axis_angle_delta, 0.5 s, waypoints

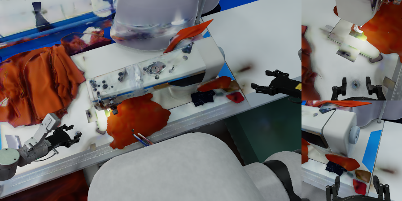R 254 -437 230, 73 29 -62, 35 -94 -4, 70. L 354 261 52, 35 -61 -72, -87 -50 0, 42. Camera 90 15 857, 33 -10 -94, -33 -94 -1

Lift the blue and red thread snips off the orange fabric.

right position: 1.0 7.8 -12.7; rotation: 0.17 0.97 0.18 5.8
left position: 0.0 0.0 0.0; gripper: 4.3
